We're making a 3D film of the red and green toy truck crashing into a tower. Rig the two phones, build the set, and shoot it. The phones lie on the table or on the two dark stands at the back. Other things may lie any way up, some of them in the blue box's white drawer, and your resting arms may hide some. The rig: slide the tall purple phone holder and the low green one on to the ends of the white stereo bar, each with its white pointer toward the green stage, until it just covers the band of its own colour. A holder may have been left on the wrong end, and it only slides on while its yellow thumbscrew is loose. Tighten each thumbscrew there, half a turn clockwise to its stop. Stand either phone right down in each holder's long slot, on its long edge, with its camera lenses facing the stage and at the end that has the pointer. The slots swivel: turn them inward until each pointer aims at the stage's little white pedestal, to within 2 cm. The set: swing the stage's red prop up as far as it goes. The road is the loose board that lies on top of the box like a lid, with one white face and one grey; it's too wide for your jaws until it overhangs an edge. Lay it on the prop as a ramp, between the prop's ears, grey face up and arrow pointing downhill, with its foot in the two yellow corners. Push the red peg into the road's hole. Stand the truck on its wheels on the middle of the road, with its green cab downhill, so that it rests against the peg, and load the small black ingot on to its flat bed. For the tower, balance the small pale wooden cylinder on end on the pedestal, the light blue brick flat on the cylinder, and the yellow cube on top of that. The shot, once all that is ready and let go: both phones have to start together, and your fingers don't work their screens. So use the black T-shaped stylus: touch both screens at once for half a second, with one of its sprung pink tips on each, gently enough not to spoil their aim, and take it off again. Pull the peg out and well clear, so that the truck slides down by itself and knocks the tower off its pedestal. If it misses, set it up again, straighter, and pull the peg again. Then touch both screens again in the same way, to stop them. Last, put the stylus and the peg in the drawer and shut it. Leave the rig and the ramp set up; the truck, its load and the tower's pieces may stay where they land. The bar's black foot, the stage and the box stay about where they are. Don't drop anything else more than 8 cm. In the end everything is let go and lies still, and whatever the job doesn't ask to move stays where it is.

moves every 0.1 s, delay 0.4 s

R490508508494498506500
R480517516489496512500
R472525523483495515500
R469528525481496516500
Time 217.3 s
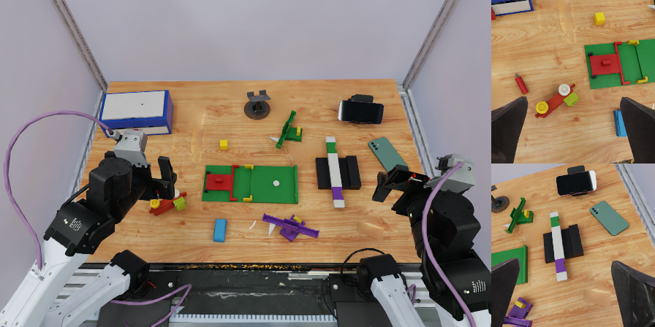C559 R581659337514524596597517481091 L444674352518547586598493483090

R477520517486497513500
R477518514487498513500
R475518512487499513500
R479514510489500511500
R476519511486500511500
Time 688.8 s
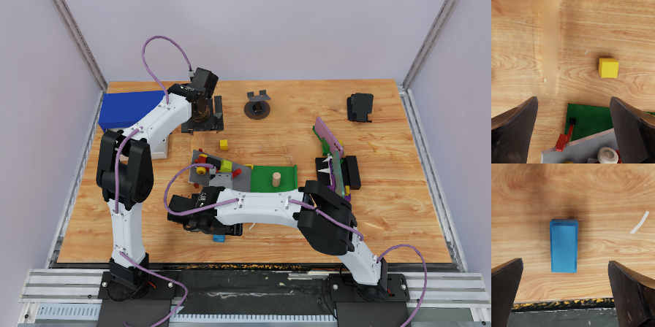C559 R478725337505587549600499492085 L465711411496588547600500507069

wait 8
R495506501500500502481
R491511503501499503481
R491511503501499503486
R493514503
R495517503500500500500
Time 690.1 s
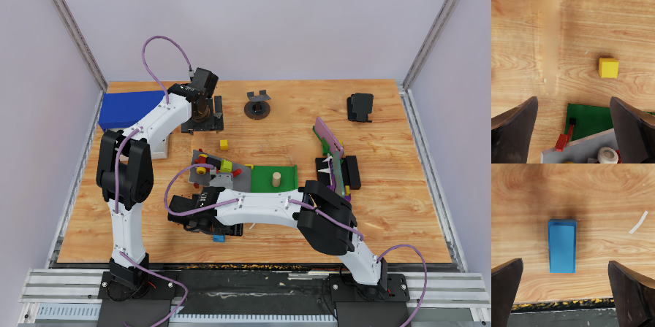C559 R478725337505587549600499492073 L465711411496588547600500507069

R498519503
R498516503
R500516502
R501515503
R502516503499500498500
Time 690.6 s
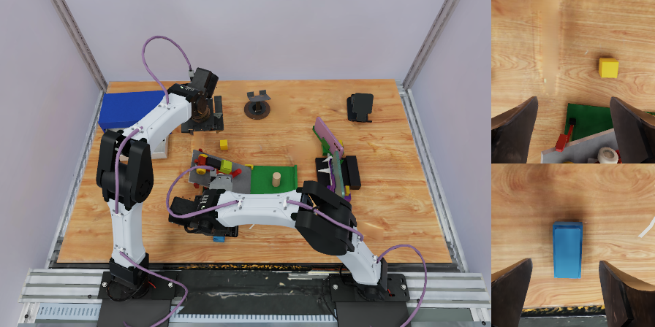C559 R477728337503587549600501492066 L465711411496588547600500507069

R501513503
R501513503
R502513503499500498500
R502512503
R502510503
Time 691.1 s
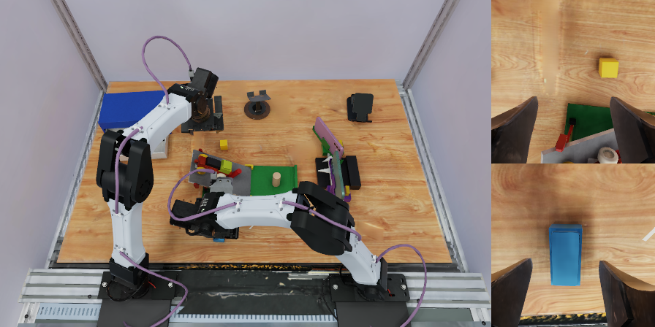C559 R477731337503587549600501492066 L465711411496588547600500507069

R501509503
R501508503
R502508503
R502508503
R501507503
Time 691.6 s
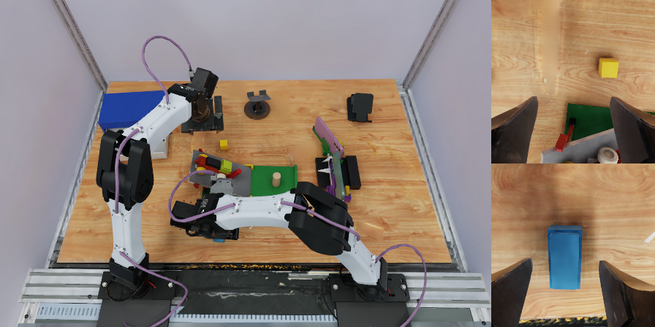C559 R477733337504587549600500492066 L465711411496588547600500507069

R501505502
R500502501
hold
hold
hold
hold
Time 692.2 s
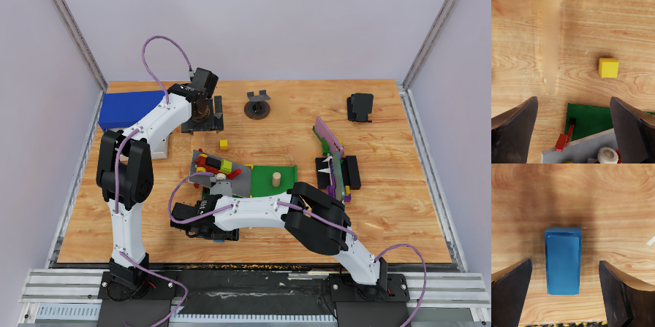C559 R478735337505587549600498493066 L465711411496588547600500507069

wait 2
R499499500500500500460
R499499500500500500460
R499499500500500500460
R499499500500500500468
R499499500500500500469
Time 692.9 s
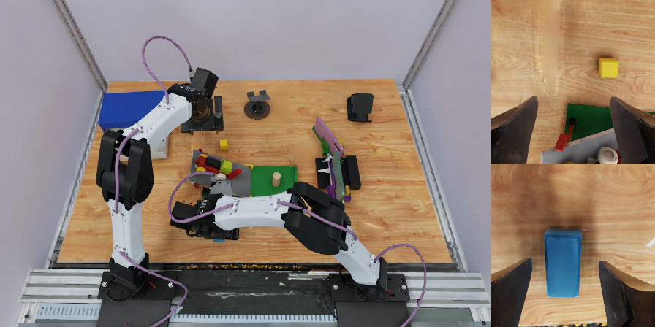C559 R478735337505587549600499492055 L465711411496588547600500507069

R499499500500500500469
R505489498499500498490
R510479497498500495490
R512467498499500497490
R514458499
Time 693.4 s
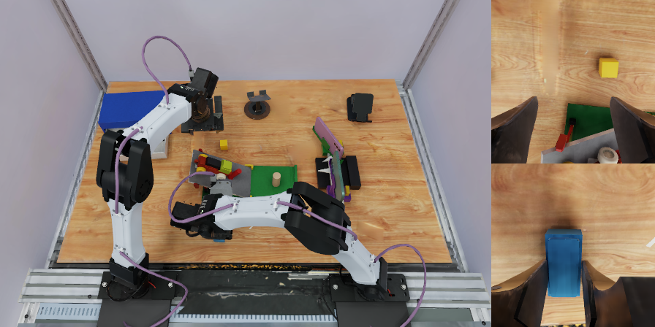C559 R478735337505587549600499492031 L465711411496588547600500507069

R527453501
R535444504
R545442512500501503490
R555448518500502502490
R554464523499503499490
R549476525499502498490
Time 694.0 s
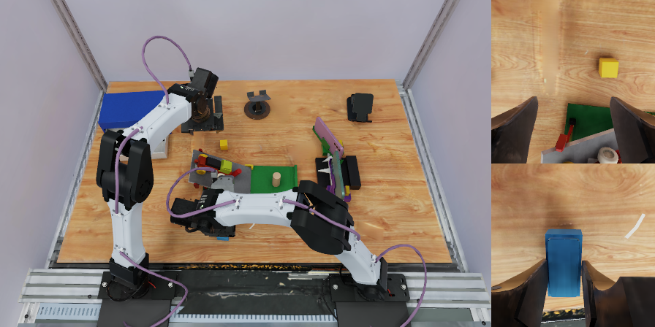C559 R484723338507588548600497492031 L465711411496588547600500507069

R542484524499501498490
R530490513
R526488515500500500490
R526487520501501502490
R531486526501502502490
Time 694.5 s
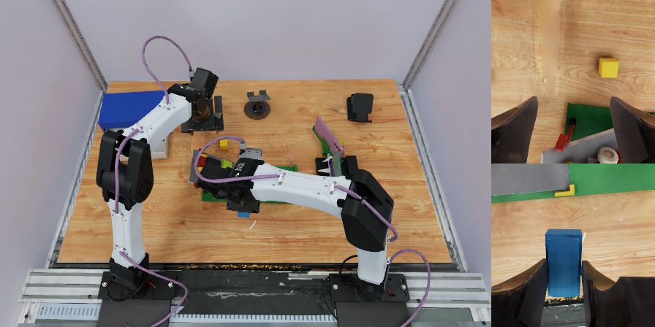C559 R500711349509588547599497486031 L465711411496588547600500507069

R525488522502502503490
R521490524503502503490
R520494525503502503490
R521496529503503504490
R518496525503504503490
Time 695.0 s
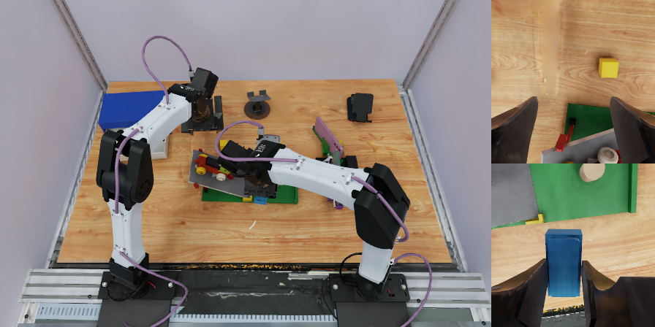C559 R512708359513588545598496480031 L465711411496588547600500507069

R512499521503503503490
R505502516503501502490
R502505516502501502490
R504508516
R504510515501502500490
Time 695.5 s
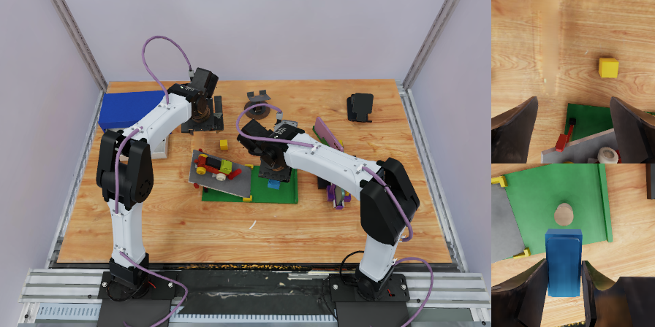C559 R519709368515588545597496474031 L465711411496588547600500507069

R501508512
R499508509
R498506509501500501490
R498506510
R499507510500501500490
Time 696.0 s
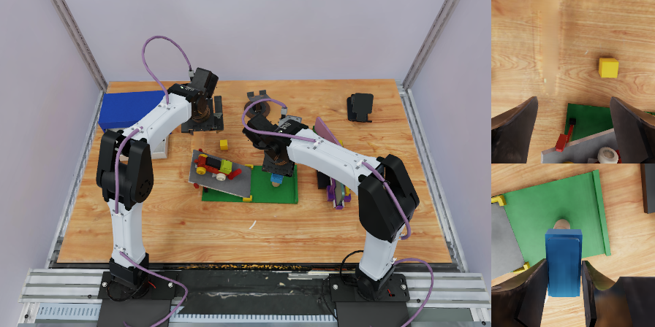C559 R521711373516588545596497472031 L465711411496588547600500507069

R498506509
R496503508
R495498507502500502490
R495495507503500503490
R495495506503500503490
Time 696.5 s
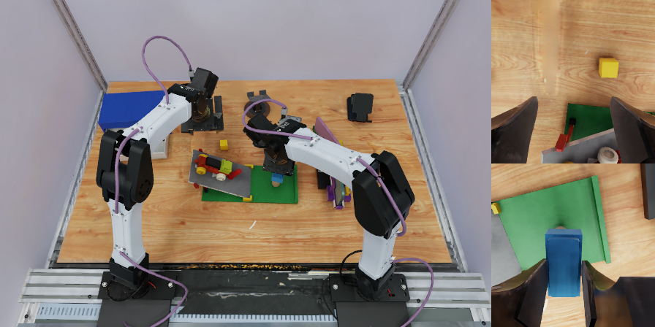C559 R522714375518588543596494472031 L465711411496588547600500507069

R495495506503500503490
R495495506503500503490
R496495505503500502490
R497496504
R498496503
R499496502
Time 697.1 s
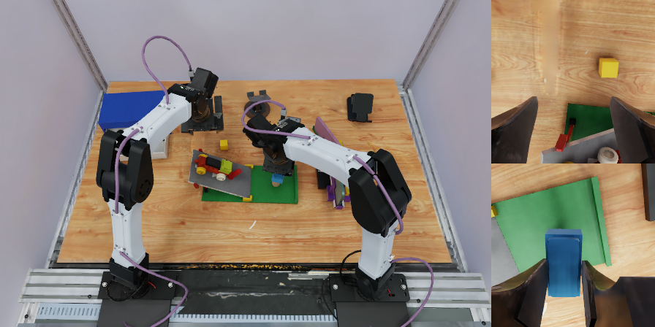C559 R521715375518588544596495471031 L465711411496588547600500507069

R500497501
R500498500
hold
hold
hold
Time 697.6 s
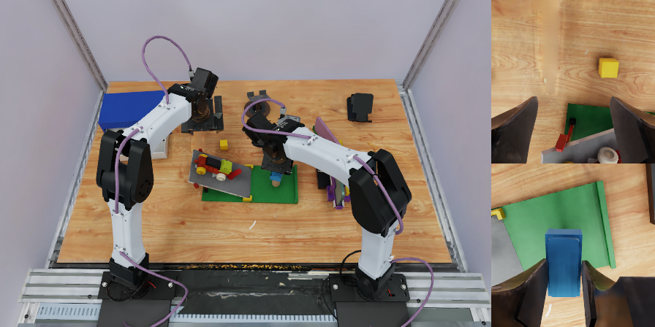C559 R521714376516588545596497471031 L465711411496588547600500507069

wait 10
R500502502502500502490
R498505503503501503490
R497506503503501503490
R500510500
R502513497
R504515495
R504513495
R504511495500500500490
R503508497
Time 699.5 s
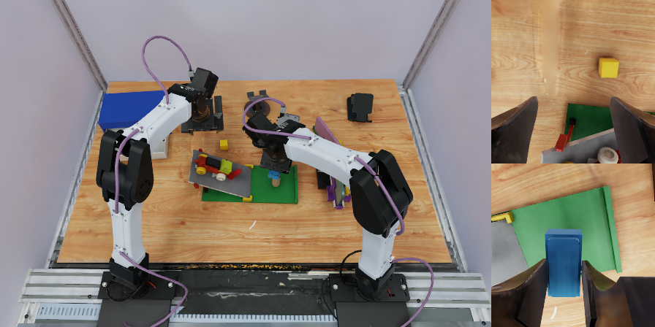C559 R520715377514587547596500471031 L465711411496588547600500507069

R503506497
R502505498
R502506497
R503506496
R503506497
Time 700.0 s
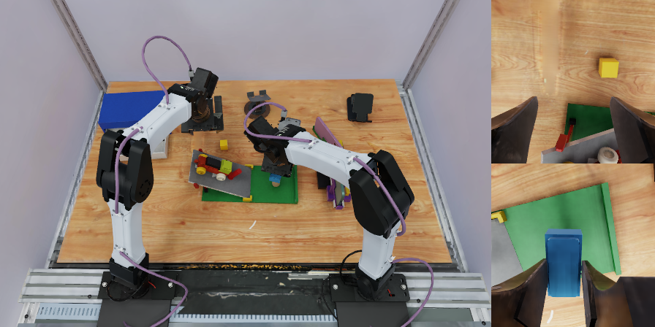C559 R520717377514587548596500471031 L465711411496588547600500507069

R503505497
R501503499
hold
hold
hold
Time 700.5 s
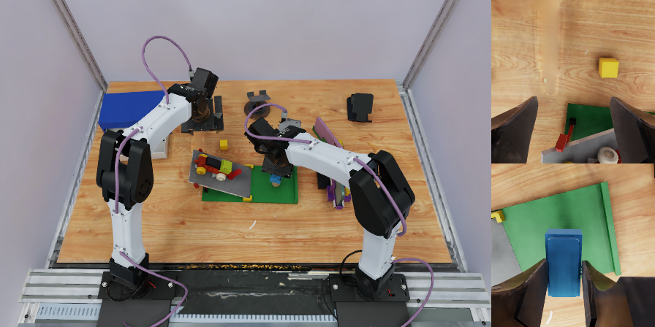C559 R521718376514587547596500471031 L465711411496588547600500507069

hold
R500501500
R500502500
R500503500
R500504500
R500503500
R500502500
hold
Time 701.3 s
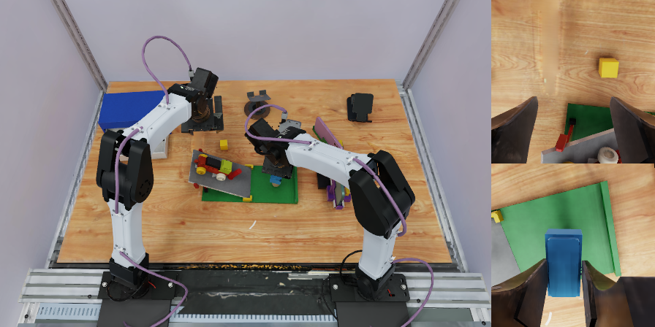C559 R521719376514587547596500471031 L465711411496588547600500507069

hold
R500501500500501500539
R500501500500501500539
R500501500500501500536
hold
hold
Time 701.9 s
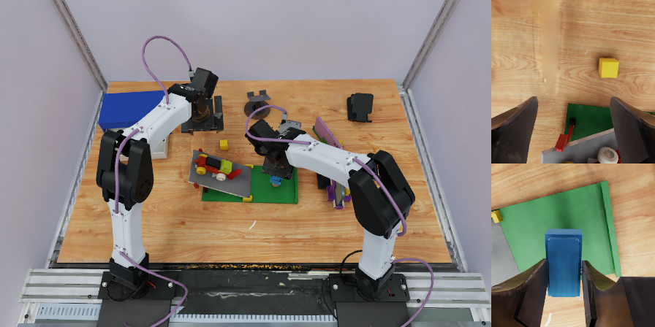C559 R521719376514587547596500471050 L465711411496588547600500507069

hold
hold
R502500498499500499500
R503498496498500498500
R503494495498500498500
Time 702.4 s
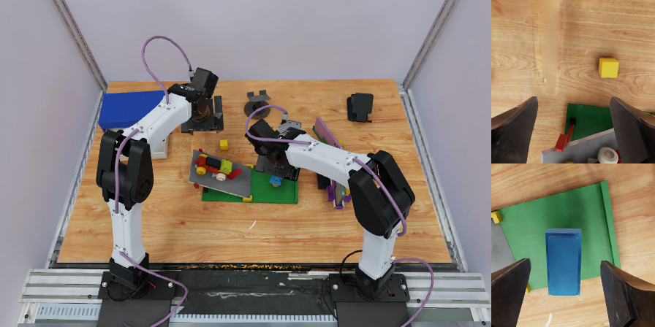C559 R521719376514587548596500471069 L465711411496588547600500507069

R503491494498500498500
R503487494
R502483496498500499500
R501477496
R499472497
R498470497
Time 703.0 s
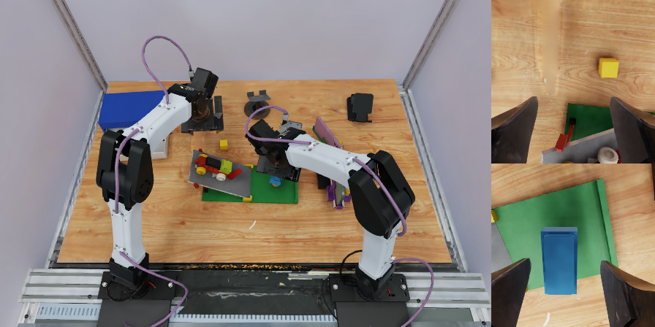C559 R522719375517587546595498470069 L465711411496588547600500507069

R497469498501499501500
R496472498
R495476498501499501500
R496482497
R496486497
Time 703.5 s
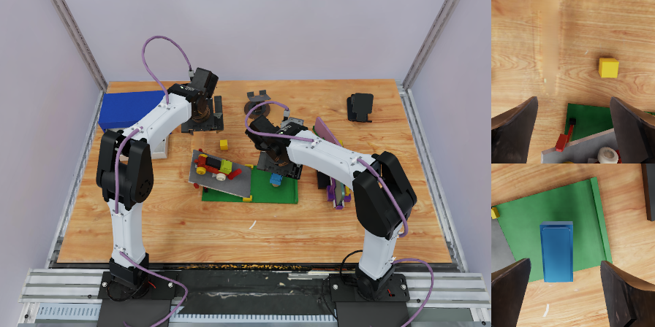C559 R522713375516587546595498469069 L465711411496588547600500507069

R497490496
R497490497
R496489497
R496489498
R496490498
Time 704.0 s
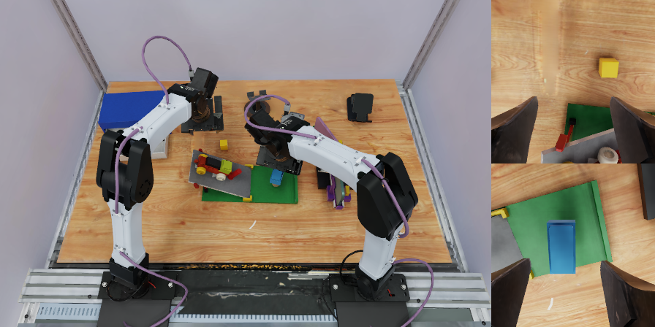C559 R522710375516587546595499469069 L465711411496588547600500507069

R498493499
R500497499
hold
hold
hold
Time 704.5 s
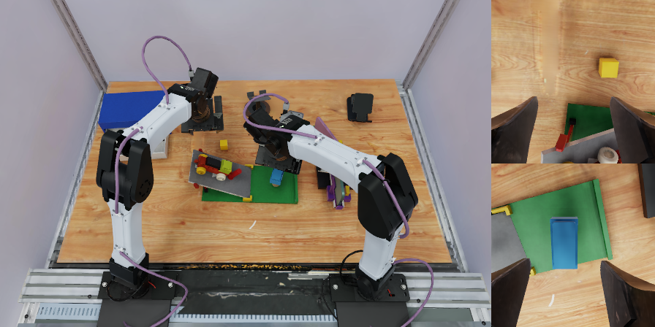C559 R521707375515587547595500470069 L465711411496588547600500507069

hold
R501489502499497506480 L511503509502499499500
R502478503498493512480 L523506518504498498500
R502473503497492515486 L527507523505497497500
R505465507499492518500 L531516520504498498500
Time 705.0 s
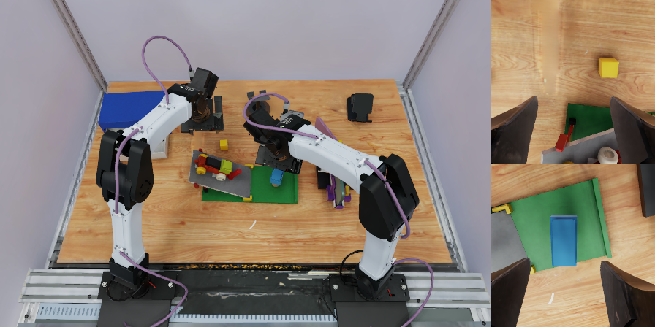C559 R521707375515587547595499470069 L465711411496588547600500507069

R506463510499493520500 L532523512
R506464510499492520500 L531526507502500500500
R507462513500492522500 L525525504501500500500
R506461513501492522500 L519524500500499501500
R505462512501492522500 L513521497500499502500
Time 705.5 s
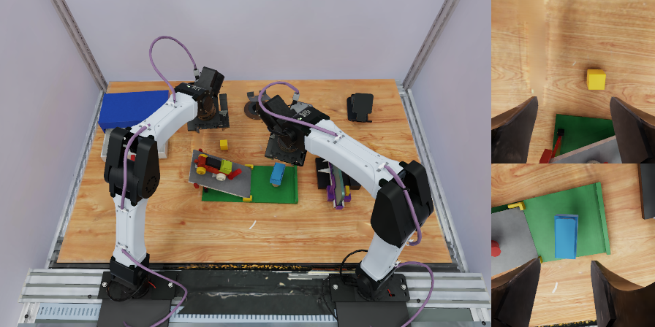C559 R524696376501588547596513474050 L471715414498588548600498508069

R505462513502491523500 L508517498
R506462514502491523500 L506516498
R505467512503491522500 L504514499
R506466515504491523500 L503513499
R506466516505490525500 L503514498
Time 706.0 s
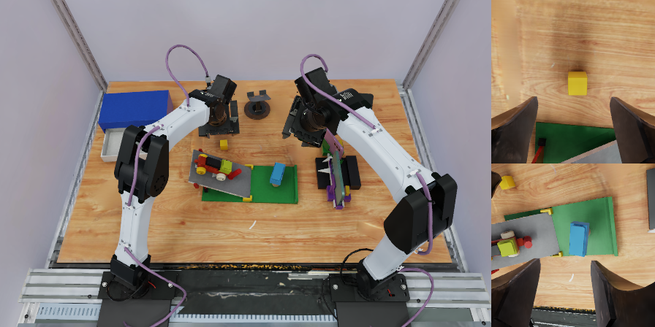C559 R531680384477583550589538477050 L477721414499588548600498506069

R504468516506490522500 L503514498
R508469521508490524500 L503513498
R508470524510489526500 L502509498
R504478522509489522500 L500502500
R509480526510490523500 L499498501
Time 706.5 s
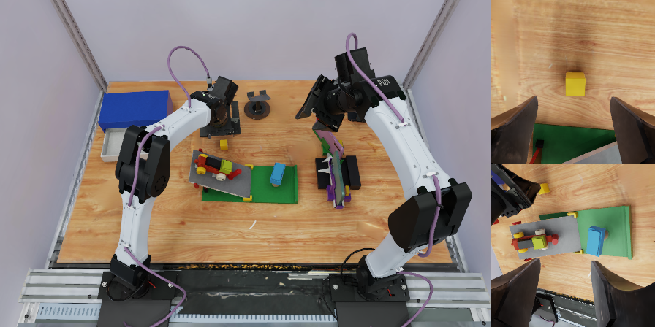C559 R539668389459574553578558479050 L478723414497588548600499507069

R510483529510489525500 L499497501
R515487532511488528500 L500497501
R522492534511489529500 L500498500
R512496524509489523500 L500497500
R508504517505489521500 L500498500
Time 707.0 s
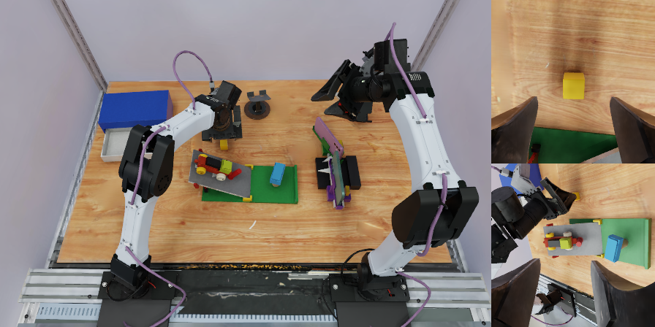C559 R546660396441558556563577486050 L478725413496588547600500507069

R507508513503490519500 L500498500
R509511512502491518500 L500498500
R512514512501493516500 L500498500
R510514509500494513500 L500498500
R507513506500494511500 L500498500
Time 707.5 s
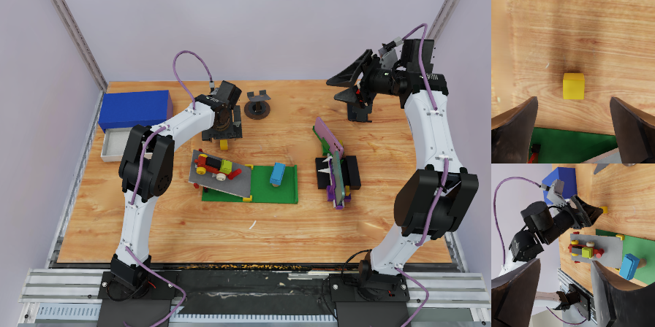C559 R553658403429541557546589494050 L478725413496588547600500507069

R505513504500494510500 L500498500
R506515504499495509500 L500498500
R507517504498495509500 L500498500
R507518504497496509500 L500498500
R506517503498496508500 L500498500
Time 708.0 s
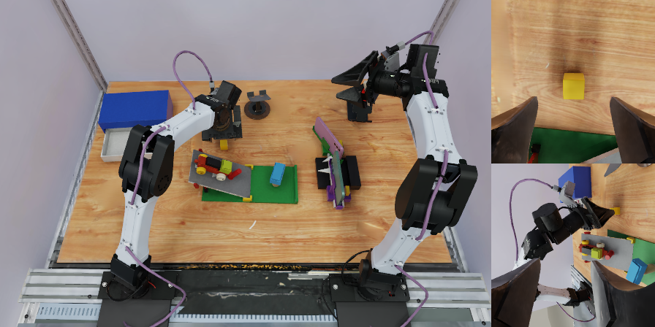C559 R557660406424533556536593495050 L478725413496588547600500507069

R504515502498495507500
R503512501500495506500
R502511501500495505500
R502510500500495505500
R503510500500495505500
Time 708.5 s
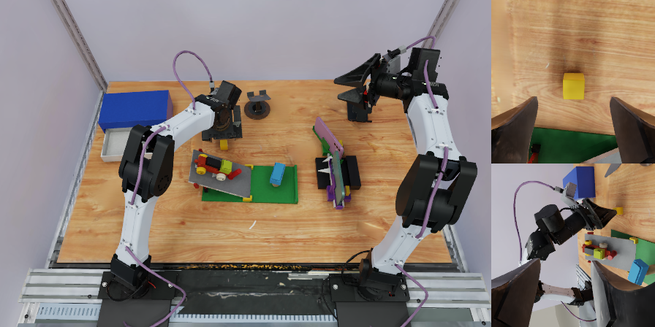C559 R558663407423531556532594492050 L478725413496588547600500507069

R502510500500496505500
R501507499500497503500
R499501498501498502500
R498496499
R499496499
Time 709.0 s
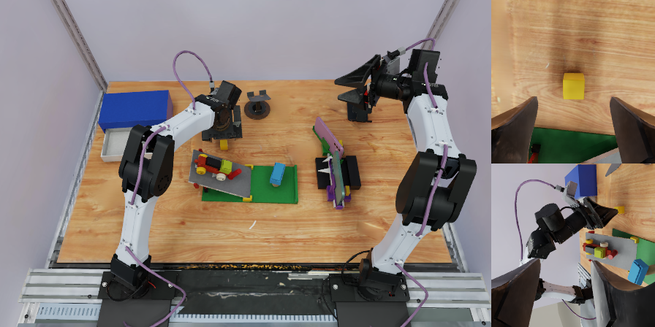C559 R559665408421529554530595492050 L478725413496588547600500507069

R499498499
hold
hold
hold
hold
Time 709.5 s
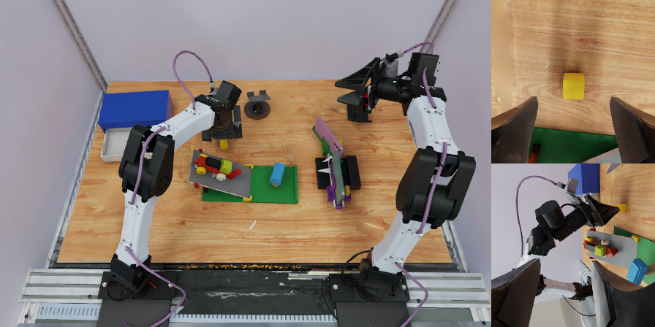C559 R559665408419527553528596494050 L478725413496588547600500507069

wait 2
L501504504501500499489
L503509508503500498489
L503515508502500498492
L502520506
L500522504
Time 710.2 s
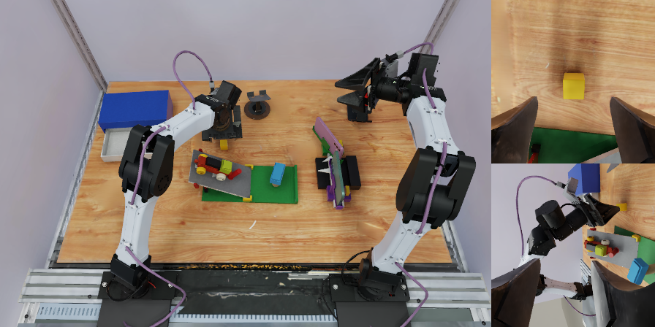C559 R559666408419527552528596493050 L478725413496588547600501507067

L499522503
L499521503499501500500
L499522503
L498525501497501501500
L497526500497500501500
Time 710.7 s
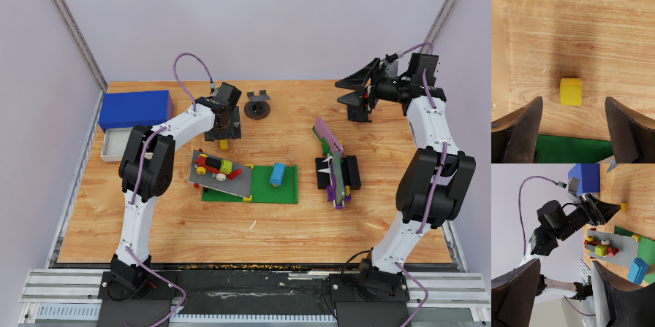C559 R559666408419527553528596493050 L479727415497587550600499507059

L497526500496500501500
L497528500496500501500
L497528499496501502500
L497528499496501502500
L497526499496500502500
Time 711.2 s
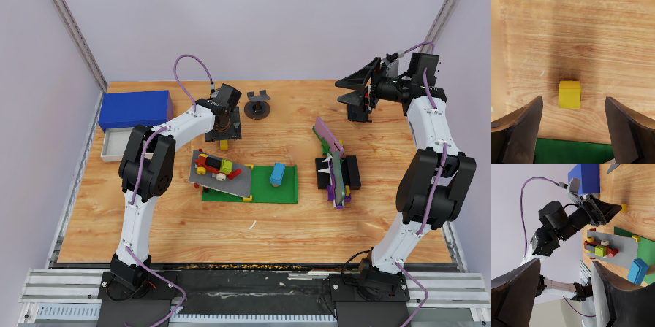C559 R559665408420527553528596494050 L479727415498586551600498507059

L497526499496500501500
L496525499496500501500
L497523499496501501500
L498514499
L500504501
L500497502
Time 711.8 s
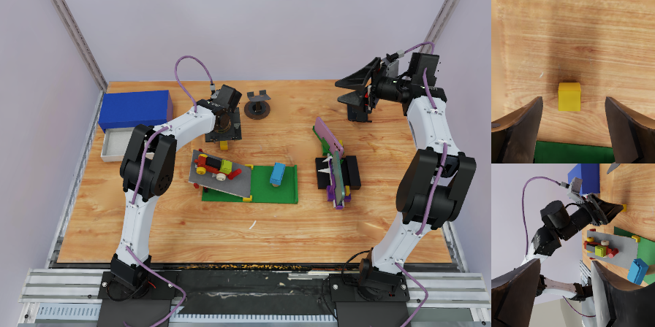C559 R559665408420527553528596494050 L479731415497587549600499507059

L500496501
L500497500
L500497500
L500497500
L500497500
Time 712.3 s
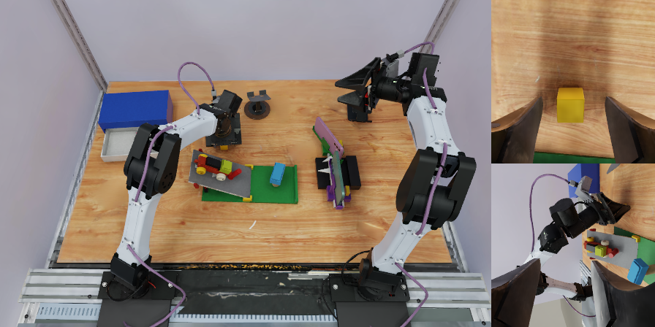C559 R559665408420527553528596494050 L479735414497588547600500507059

L500497500
L500497500
L500497500
L500497500
L500497500
L500497500
L500498500
L500498500
L500498500
L500498500
L500498500
L500498500501499500460
L500498500501499500460
L500498500501499500460
L499498500501499500477
L499498500501499500477
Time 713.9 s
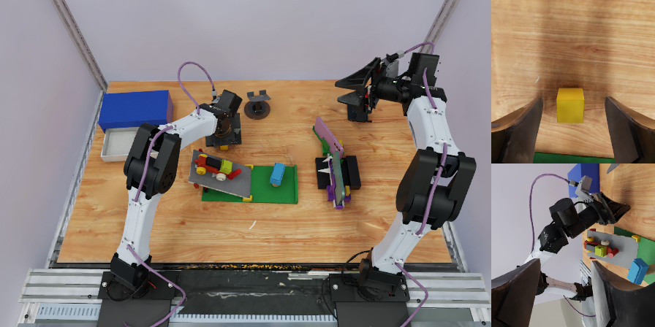C559 R559665408420527553528596494050 L479735414497588547600500506047

L499498501501499500478
L496490495498499502490
L492483489495499503490
L494471486495499504490
L498459488496498503490
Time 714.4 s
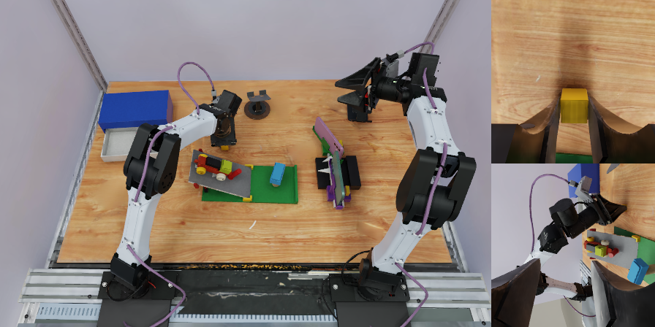C559 R559665408420527553528596494050 L479735414497588547600500506023

L509447489500498501490
L517443486
L531448475502499500490
L542454465501501500490
L543467461
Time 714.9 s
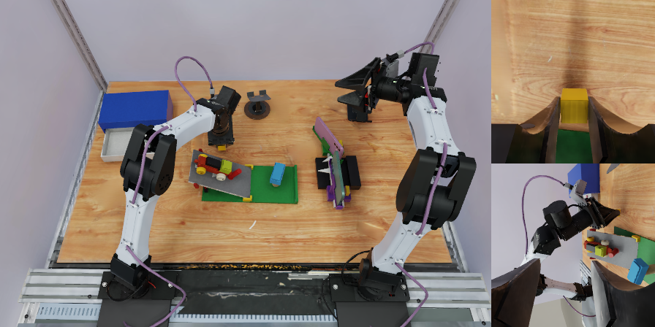C559 R559665408420527553528596494050 L477724411495590543600502508023

L539476462499501501490
L533481466499500502490
L519487477
L522486480501499501490
L526486480502499500490
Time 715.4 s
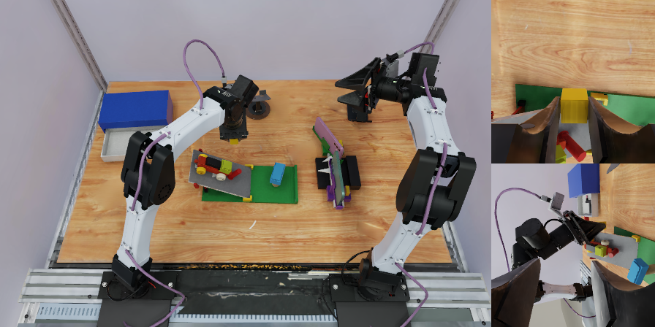C559 R559665408420527553528596494050 L492710400498589545600501504023

L534483477503500500490
L530486481
L533493481502501499490
L531503483501501500490
L533506484502501500490
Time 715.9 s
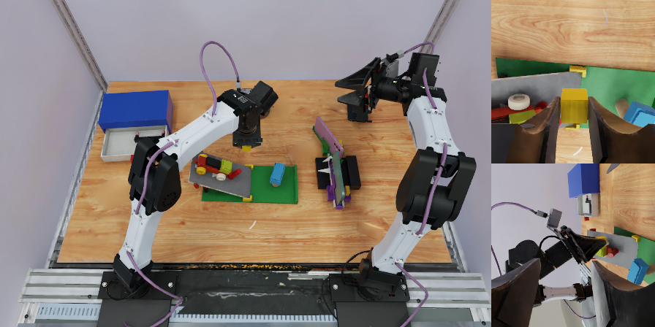C559 R559665408420527553528596494050 L501705392498589545600501503023

L532508487
L527516487500501502490
L520521490
L515524490499500503490
L514523491499501504490
